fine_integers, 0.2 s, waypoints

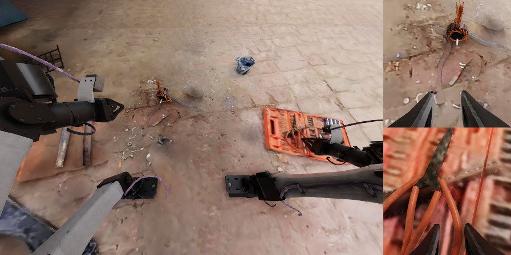R 187 -572 43, 63 9 -77, 3 -100 -9, 25. L 278 266 225, 62 -25 -74, -17 -97 18, 28. Camera 57 -2 560, 37 -1 -93, -2 -100 0
18731,-57239,4259,-28748,68,-10153,2508,27767,26593,22482,27322,-1495,9980,2765

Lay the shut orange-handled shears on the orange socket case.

18349,-57084,3947,-28737,73,-9623,2590,27765,26590,22475,27319,-1518,10003,2748
